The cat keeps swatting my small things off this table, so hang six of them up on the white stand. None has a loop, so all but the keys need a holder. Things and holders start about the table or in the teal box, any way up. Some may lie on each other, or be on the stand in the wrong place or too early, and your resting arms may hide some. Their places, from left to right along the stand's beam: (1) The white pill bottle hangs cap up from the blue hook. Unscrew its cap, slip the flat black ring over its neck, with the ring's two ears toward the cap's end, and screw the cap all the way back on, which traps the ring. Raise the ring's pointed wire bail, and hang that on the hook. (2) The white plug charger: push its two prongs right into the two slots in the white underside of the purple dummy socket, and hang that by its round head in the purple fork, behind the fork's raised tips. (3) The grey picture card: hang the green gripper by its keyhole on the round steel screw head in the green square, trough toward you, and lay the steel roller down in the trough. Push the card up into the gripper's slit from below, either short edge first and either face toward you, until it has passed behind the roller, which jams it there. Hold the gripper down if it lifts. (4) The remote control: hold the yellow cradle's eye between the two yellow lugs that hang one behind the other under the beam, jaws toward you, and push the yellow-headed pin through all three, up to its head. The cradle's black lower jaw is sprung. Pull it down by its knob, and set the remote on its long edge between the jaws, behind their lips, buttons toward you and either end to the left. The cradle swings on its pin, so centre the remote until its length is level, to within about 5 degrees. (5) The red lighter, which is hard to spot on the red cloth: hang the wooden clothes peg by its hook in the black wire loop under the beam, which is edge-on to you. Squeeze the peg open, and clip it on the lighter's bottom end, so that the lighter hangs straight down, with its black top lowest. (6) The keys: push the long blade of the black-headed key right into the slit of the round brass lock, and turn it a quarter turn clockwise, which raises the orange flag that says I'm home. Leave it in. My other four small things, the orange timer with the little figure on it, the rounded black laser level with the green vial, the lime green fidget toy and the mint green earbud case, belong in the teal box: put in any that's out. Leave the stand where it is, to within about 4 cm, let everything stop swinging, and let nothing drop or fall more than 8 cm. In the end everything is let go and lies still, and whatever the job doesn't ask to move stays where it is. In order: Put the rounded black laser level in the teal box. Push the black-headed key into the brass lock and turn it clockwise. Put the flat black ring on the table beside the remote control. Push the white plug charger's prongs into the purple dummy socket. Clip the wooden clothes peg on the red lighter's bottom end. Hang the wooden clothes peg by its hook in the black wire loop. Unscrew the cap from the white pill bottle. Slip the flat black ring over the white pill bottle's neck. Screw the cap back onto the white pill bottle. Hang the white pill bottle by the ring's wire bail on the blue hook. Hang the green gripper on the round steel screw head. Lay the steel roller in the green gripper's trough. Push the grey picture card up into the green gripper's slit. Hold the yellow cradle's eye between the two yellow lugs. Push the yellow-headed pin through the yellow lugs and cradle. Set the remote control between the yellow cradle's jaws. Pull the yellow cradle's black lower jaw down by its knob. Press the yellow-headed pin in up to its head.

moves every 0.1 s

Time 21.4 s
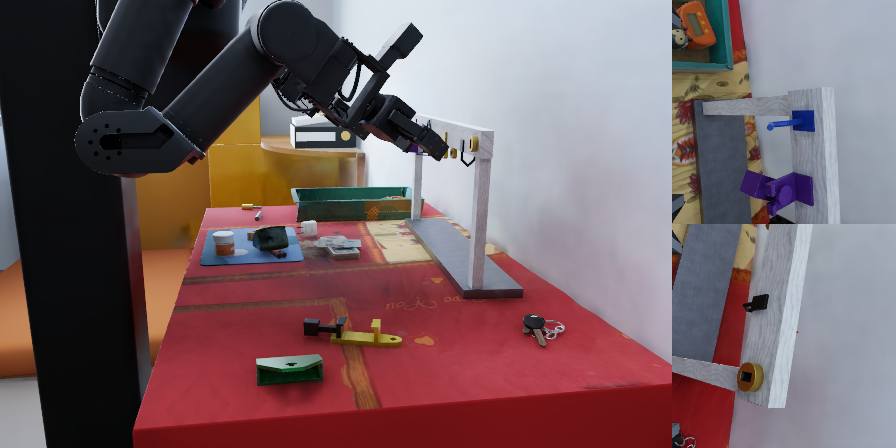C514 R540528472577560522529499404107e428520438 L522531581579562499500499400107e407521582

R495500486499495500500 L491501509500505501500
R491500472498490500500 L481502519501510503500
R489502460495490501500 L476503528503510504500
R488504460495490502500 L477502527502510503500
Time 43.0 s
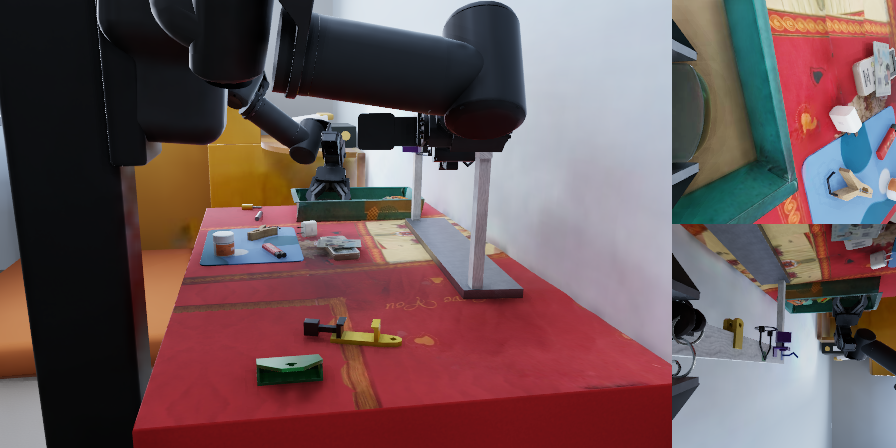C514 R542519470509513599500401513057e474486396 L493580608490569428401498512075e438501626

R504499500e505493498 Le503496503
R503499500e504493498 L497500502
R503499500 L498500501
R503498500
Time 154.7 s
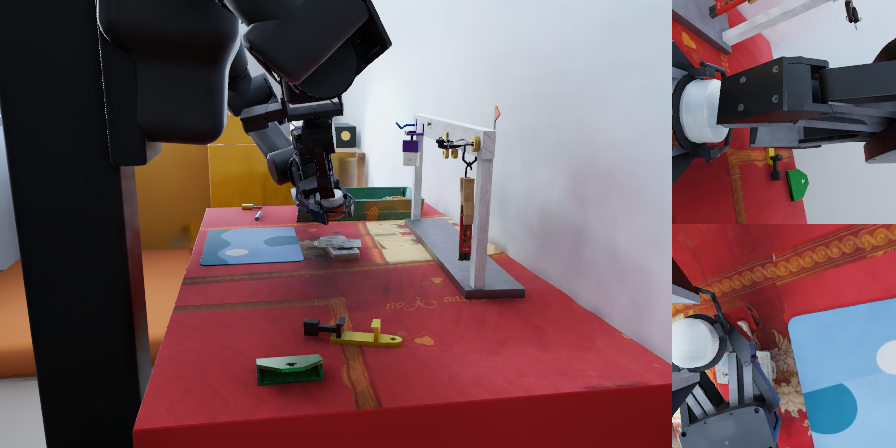C514 R495547506514594530497470595051e490485404 L500559507533522408407524473041e441507619

R500489477496490499505 L498495508499496500490
R502500469495497503505 L497491515497492500490
R501506465493499504500 L493489517497491500490
R503504478496500502500 L494492509498495500490
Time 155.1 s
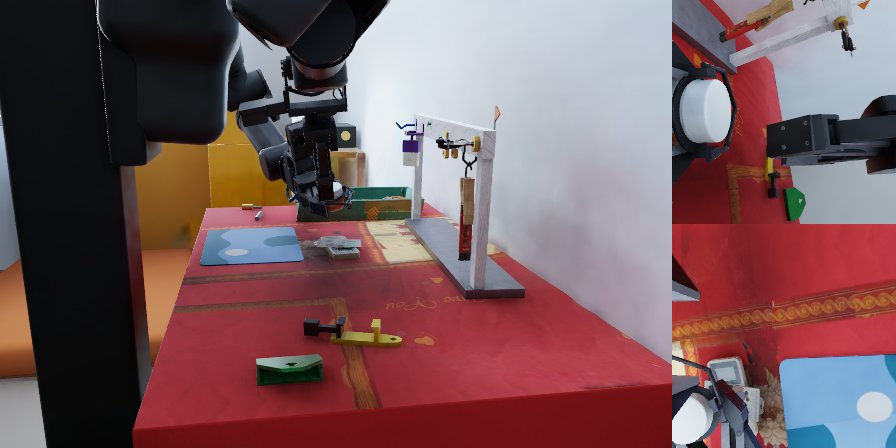C514 R495547495508597524491477597056e487476398 L500556513542520411410524463041e437504622

R502505478496500503506 L494491511497495500490
R500507469494500505506 L496487517496491500490
R501508464493500505500 L494488521496490500490
R502505477496500503500 L494491512497494500490
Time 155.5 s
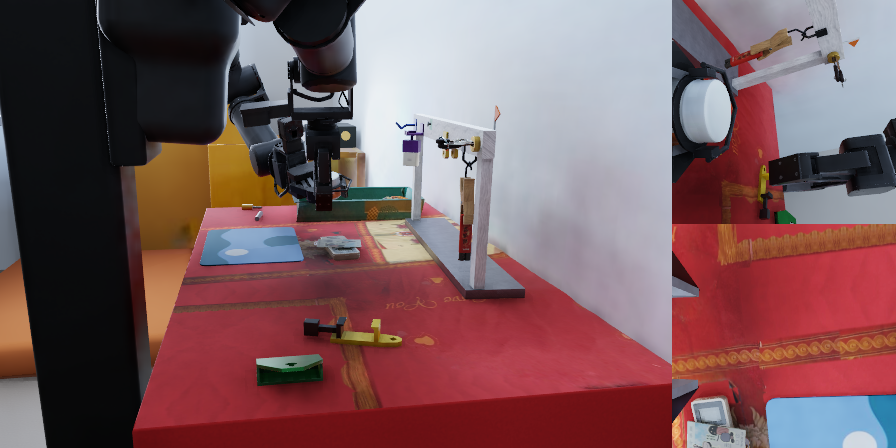C514 R494550483501599516492484598061e483471393 L499552520553515416416522451041e432500626

R502505477496501503506 L496492512498494500490
R499507470495500504506 L498487517497491500490
R500509464494500505500 L497486521496490500490
R501506476496500503500 L497491513497493500490
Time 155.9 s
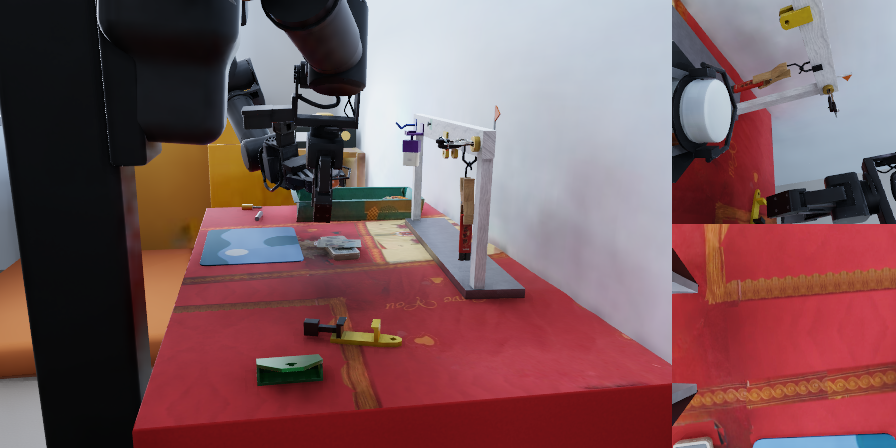C514 R493552472494599509492490599067e480466390 L499548527563512423423521440041e428496629

R502506477495501503506 L499491513497493500490
R499507470494500505506 L501487517496491500490
R500509464493500505500 L500487521496490500490
R500506476496501503500 L499491513498494500490
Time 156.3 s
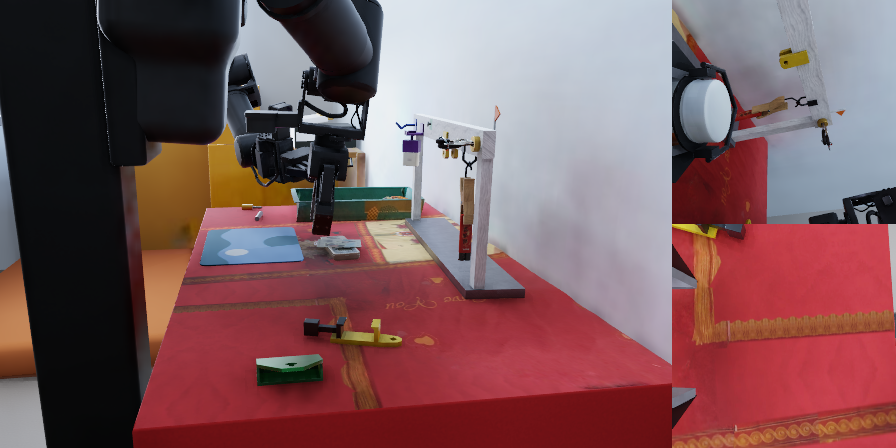C514 R493555460488599501492498600072e477464389 L500543535573509432431518430041e426493631

R500506476496501504506 L501491513498494500490
R499507469494500505506 L504487519496491500490
R500509464493500505505 L504487521496490500490
R499506477496500504500 L502491513497493500490
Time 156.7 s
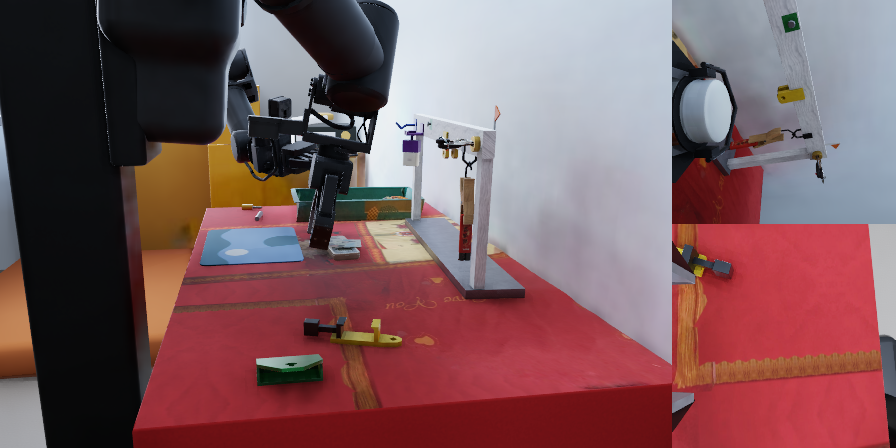C514 R492558449481598495492504600078e475462388 L502539542580506440440516421041e424490633

R500506476495500504506 L503491513497494500490e492495502
R499507469494500505506 L506488519496491500490
R499509464493500505500 L507486523496489500490
R500506476495500503500 L504491513497494500490
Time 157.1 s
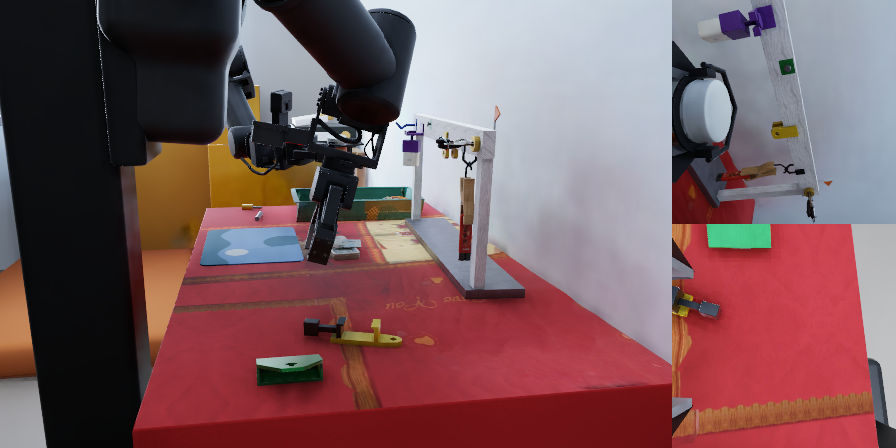C514 R491561437474596486491512599084e475462387 L505535550587503452452512413041e422487634

R499506477496501504506 L505491514497494500490
R498508469495500505506 L509488520497490500490
R499509464493500505500 L511486522497490500490
R499506476495500504500 L506491513497494500490
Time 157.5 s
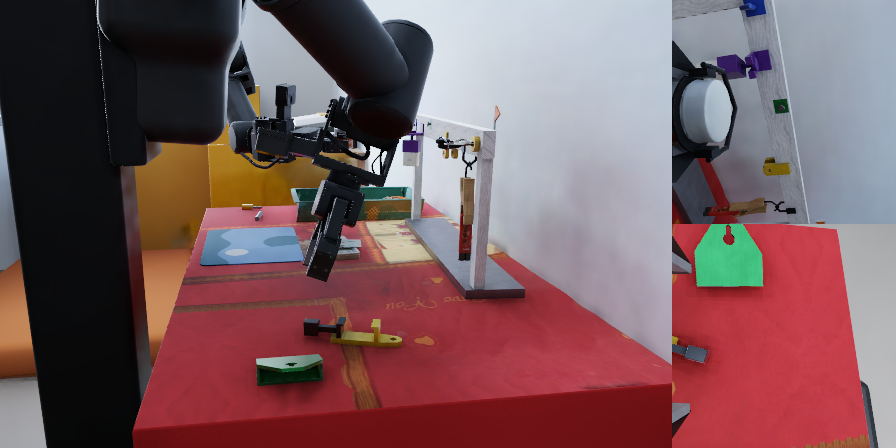C514 R491563425468593479490518598089e475462387 L509531558593502463463509407041e422485636

R498507477495500504506 L508490514497494499490
R497508470494500505506 L512488520496491500490
R496509466494500506500 L513486522496490500490
R497507476496500504500e499508501 L509490514498493499490
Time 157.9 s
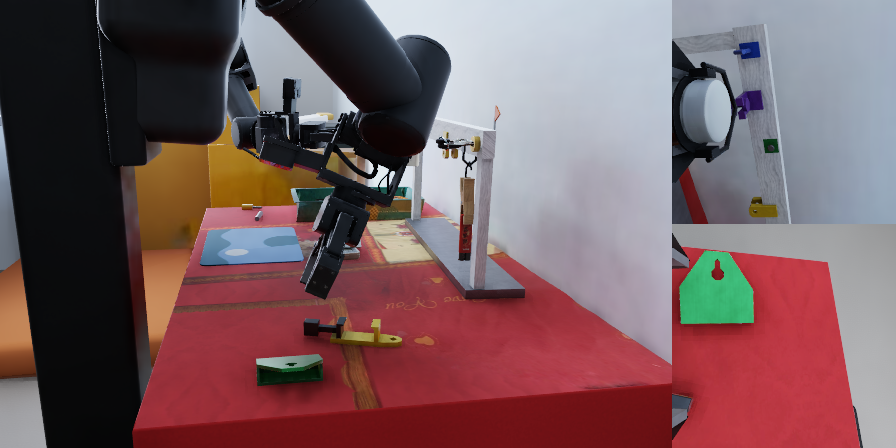C514 R490566414462588473488525596095e476464388 L513527567597500475475505403041e422483636

R498506480496500503506e499509501 L508492511498495499490
R497506481496500504506 L508492512498495500490
R498506483496500503500 L508491511498495499490
R499504487497500502500 L506493508498496499490
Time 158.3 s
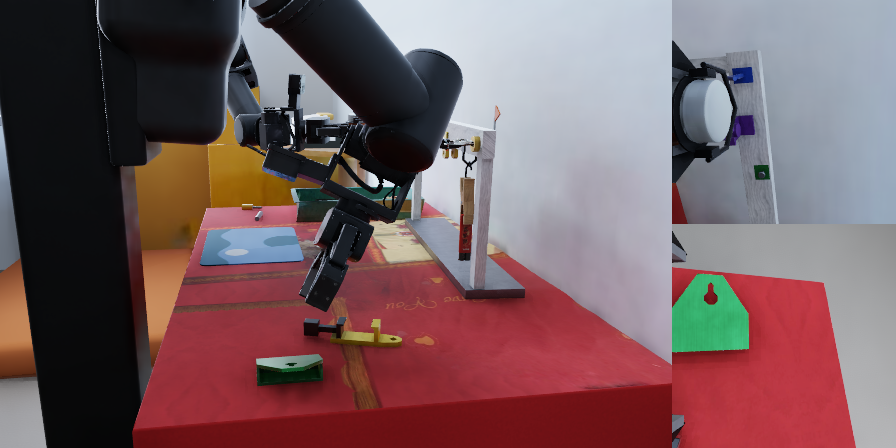C514 R490568407458585468487529595100e476466389 L516524572598499483483503402041e423482637

R498503488 L505494506498497500490
R498503490498500502500 L504495504498498500490
R498503492 L503496504499498499490
R498503494 L503496503
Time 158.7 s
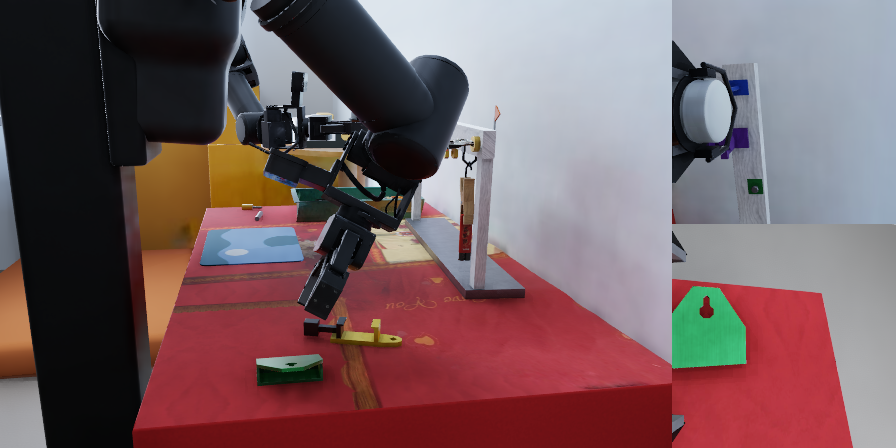C514 R490569403457584467487530594100e477467389 L518523574599499486486501401041e423482637

R498502494499500501500 L503496503499499500490
R498502494498500502500 L503497503499498500490
R498502494 L503496503
R499502496 L502497501
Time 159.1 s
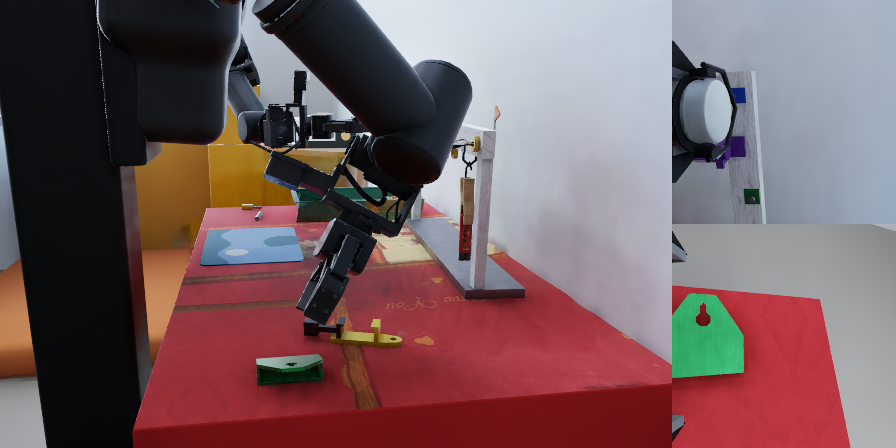C514 R490569401455583466486532594100e477468390 L519522576599499488489501401041e423481637

R499501498 L500498499
L499499498
L500499498
L500499498
L500499498
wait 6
R496509495 L507501501500496500490
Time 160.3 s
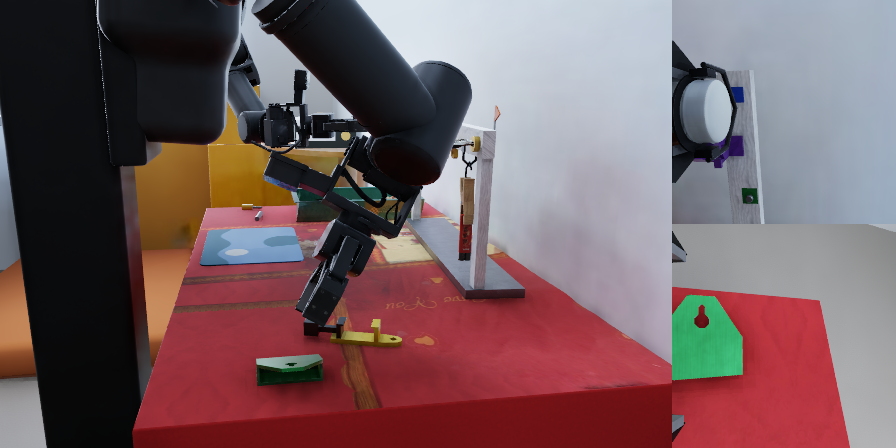C514 R489570400456583465486532594100e477468390 L520522576599499489489501401041e424482637

R491518491500499501500 L514503502500492500490
R488520490 L516503502499491499490
R488519491501499501500 L516505502499492500490
R491514492 L511510502500495500490
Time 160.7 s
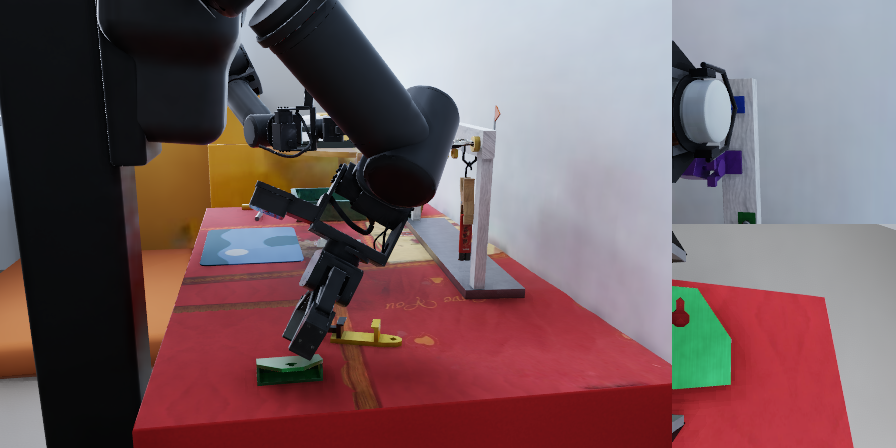C514 R485578396455583466484531594100e477471390 L526524576600499500500500400041e425489633

R493510494 L505512502
R497505498500500500460 L502515502
R499502499499500500460 L502516501
R500500500500500500460 L502516500
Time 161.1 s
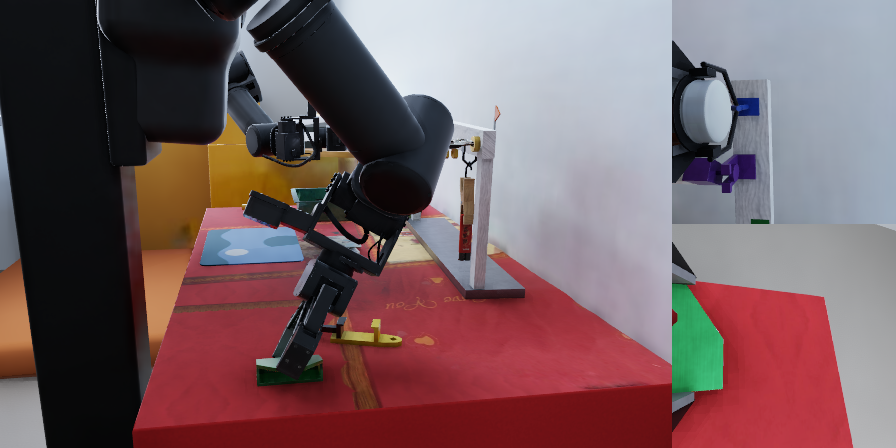C514 R484580395455582465484531594077e477471391 L527529576600498501501500400041e425494631

R500500500500500500460 L502517501
R500500500500500500460 L503517501
R500500500500500500460 L505517501
L507515501
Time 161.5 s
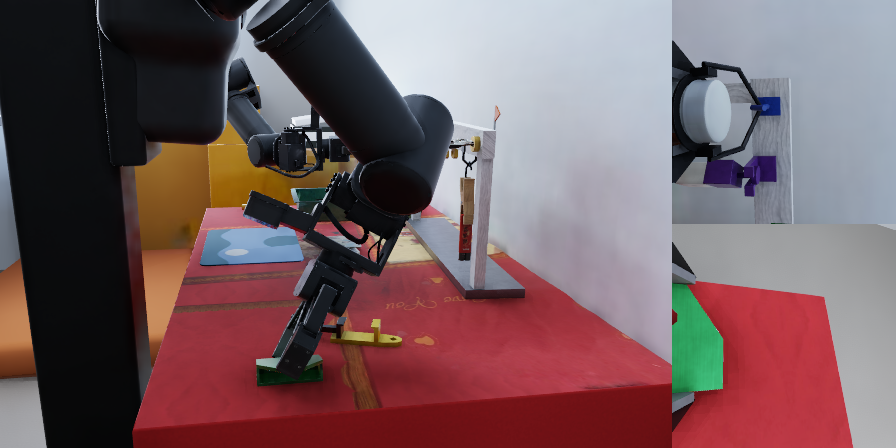C514 R484580395455582465484531594077e477471391 L529535576600498501501500400041e425498628

L508515501
L509513502
L511512502
L512511502
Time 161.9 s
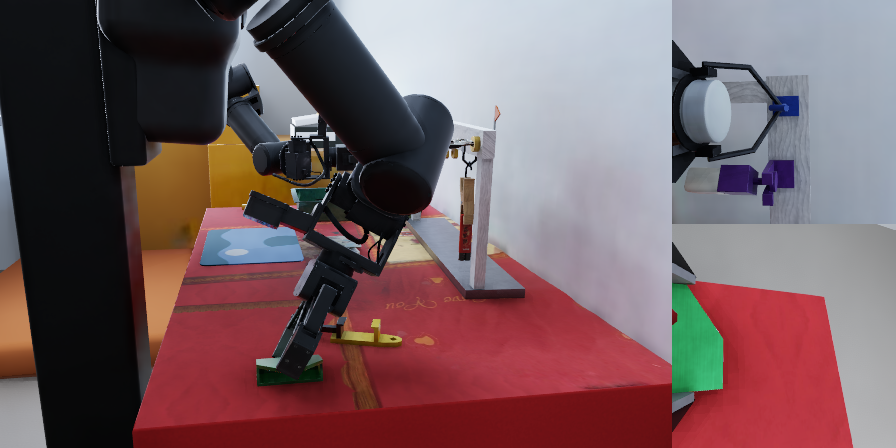C514 R484580395455582465484531594077e477471391 L533540577600498501501500400041e427501625

L513509502
L508505502
L508503502e499505495
L509504502e500506494
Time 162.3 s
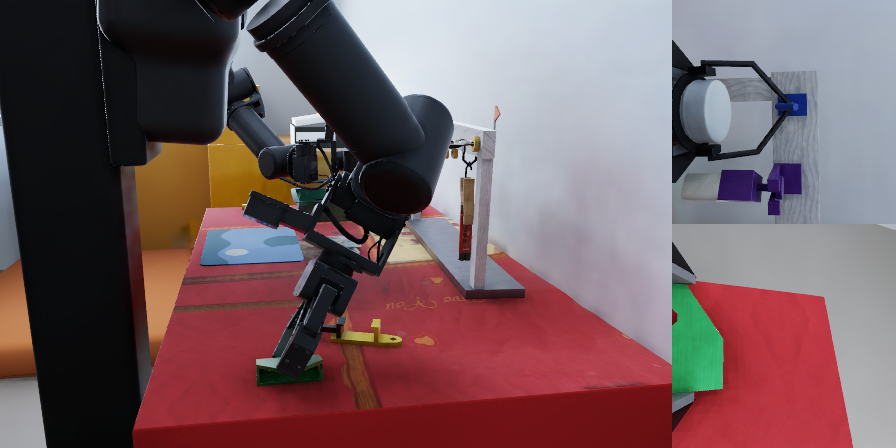C514 R484580395455582465484531594077e477471391 L538542577600498501501500400041e429504622

L508505503
L505504502
L505502502
L505502502
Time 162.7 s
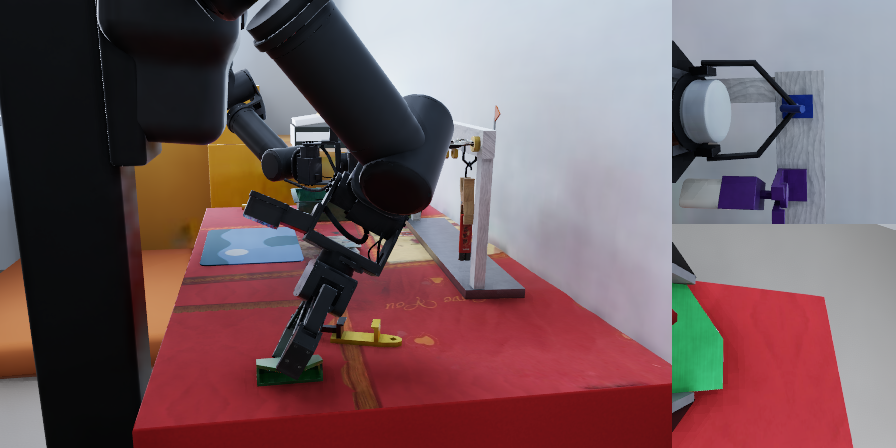C514 R484580395455582465484531594077e477471391 L540543577600498501501500400041e429506621

L506501502
L506501502
L507501502
L505502501
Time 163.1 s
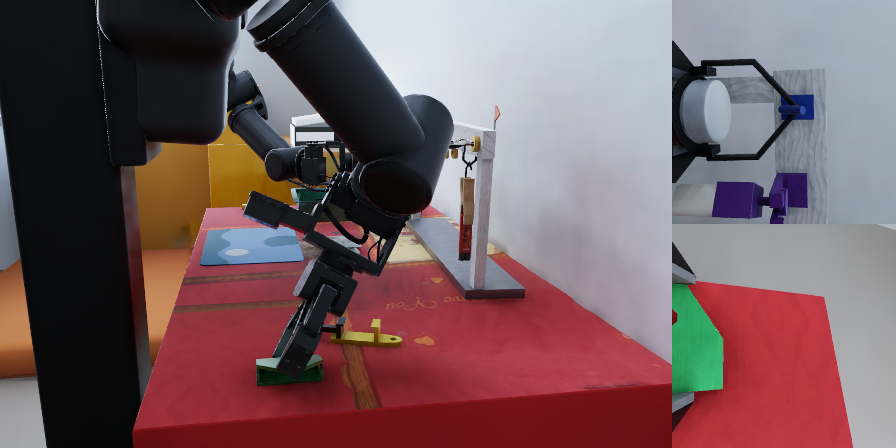C514 R484580395455582465484531594077e477471391 L542543577600498501501500400041e430506621

L502501501
L500502501
L500501501
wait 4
L500501501501500500514
L500501501501500500508
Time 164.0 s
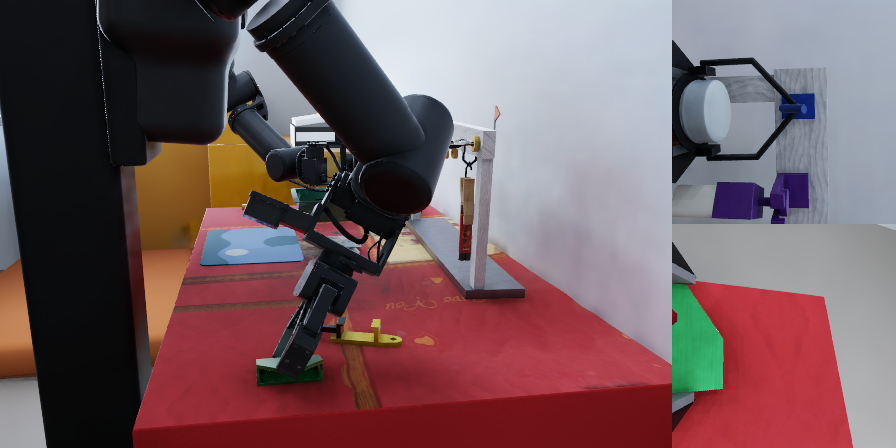C514 R484580395455582465484531594077e477471391 L542543577600498501501500400045e431506620

L500501501500500500515
L500501501500500500509
L500501501500500500506
hold
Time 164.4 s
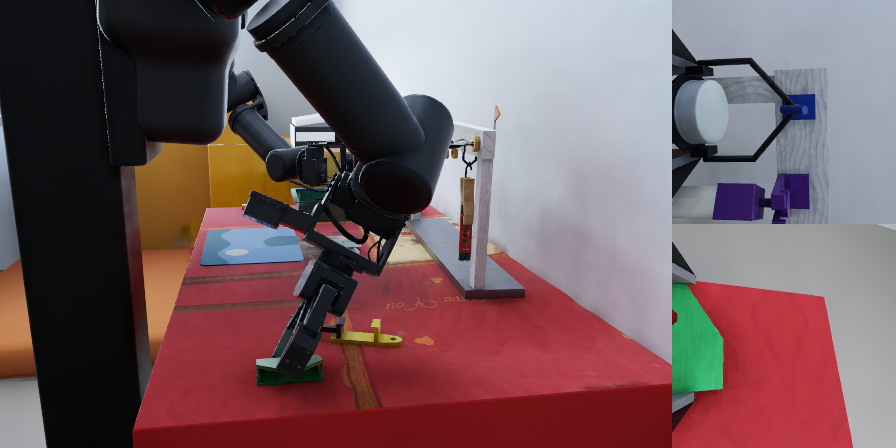C514 R484580395455582465484531594077e477471391 L543543577600498501501500400056e431506620

hold
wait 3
R501485501 L486500500
R503470503 L473500500
R506478502 L479503499
